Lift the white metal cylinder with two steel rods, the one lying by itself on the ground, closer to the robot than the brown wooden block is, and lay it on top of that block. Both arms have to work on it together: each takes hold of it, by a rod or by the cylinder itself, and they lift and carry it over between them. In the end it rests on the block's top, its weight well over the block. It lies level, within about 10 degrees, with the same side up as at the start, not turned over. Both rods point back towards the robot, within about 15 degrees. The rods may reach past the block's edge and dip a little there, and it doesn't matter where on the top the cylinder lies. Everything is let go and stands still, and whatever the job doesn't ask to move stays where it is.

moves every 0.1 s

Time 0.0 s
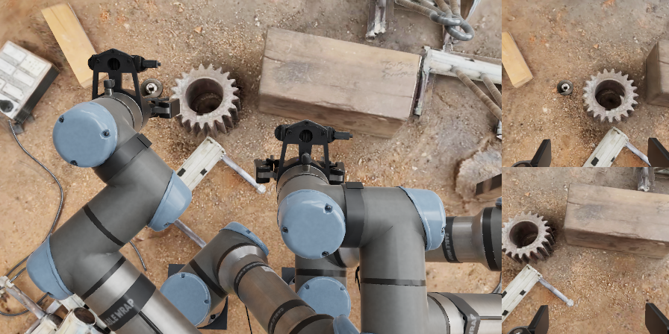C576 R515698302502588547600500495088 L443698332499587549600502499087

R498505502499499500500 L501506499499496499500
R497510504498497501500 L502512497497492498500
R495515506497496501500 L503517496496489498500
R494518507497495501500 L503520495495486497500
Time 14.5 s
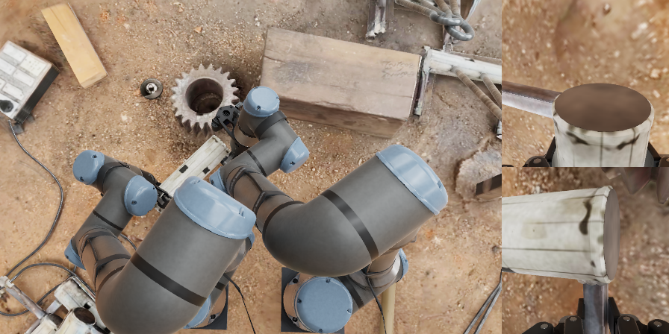C576 R480805325475594477568534565024 L437805305540592494434533568071

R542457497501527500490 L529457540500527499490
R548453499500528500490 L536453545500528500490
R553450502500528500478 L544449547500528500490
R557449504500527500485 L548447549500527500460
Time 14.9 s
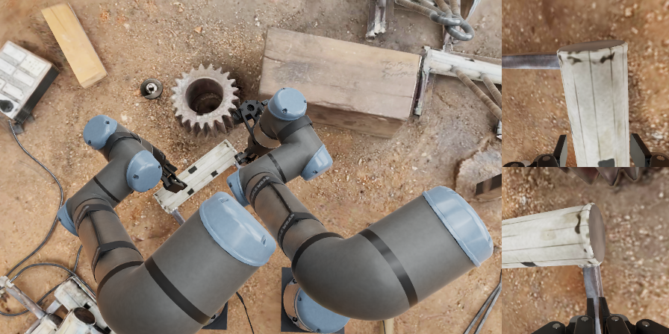C576 R491794324470594484581534548005 L445795315538591485452533581059

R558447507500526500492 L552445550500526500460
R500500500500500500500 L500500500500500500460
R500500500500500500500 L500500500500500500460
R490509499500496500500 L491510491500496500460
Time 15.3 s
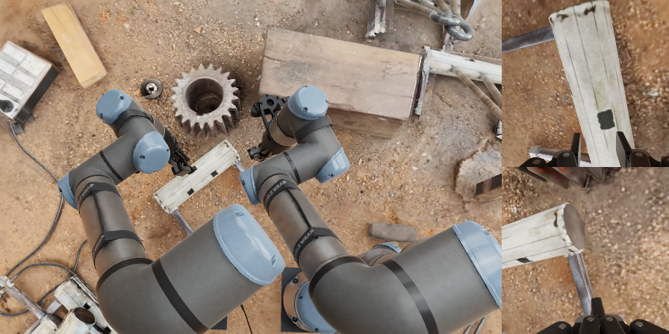C576 R497788325468594487585534540000 L450789320536592482460533585028

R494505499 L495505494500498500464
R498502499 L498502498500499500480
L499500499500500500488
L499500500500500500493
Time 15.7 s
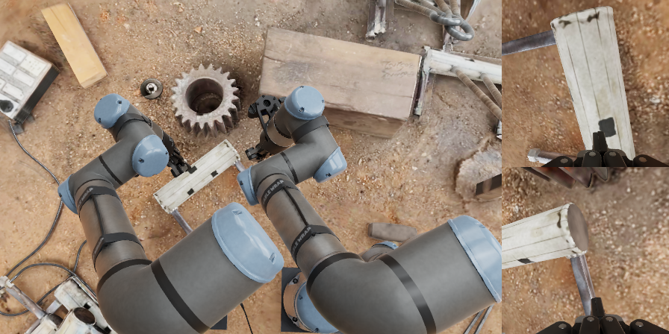C576 R496789325468594486585534541000 L449790320536592482459533585001

hold
hold
hold
R497501500501498500540 L496500496500497500540
R494501500502496500540 L492501492501495499540
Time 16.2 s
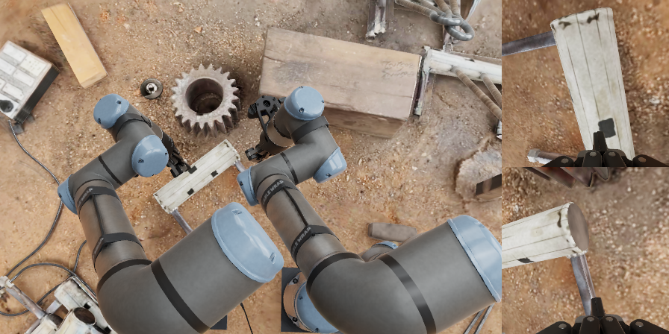C576 R496789325468594486584534541000 L449790319536592482458533585000

R492501500503494500540 L489501488501493499540
R490502500503493500540 L487502486501492499540
R489503500503492500540 L486503485501491499540
R489504500503492499540 L486504485501491499540
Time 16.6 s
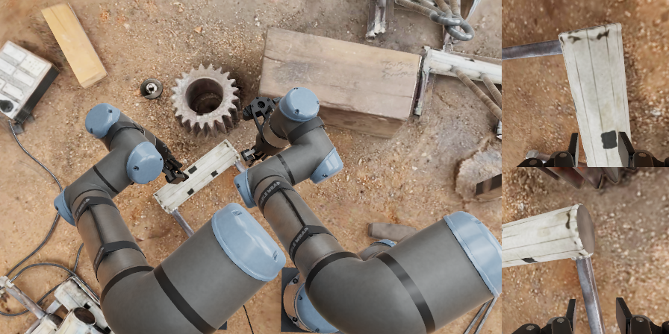C576 R494790325469594487582533546041 L446790316538591485453532582040

R489506500504492499540 L485505484501491499540
R489508501504492499540 L485507484501491499540
R489510501504492500536 L485508484501491499533
R491508501503494500522 L489507488501493499517
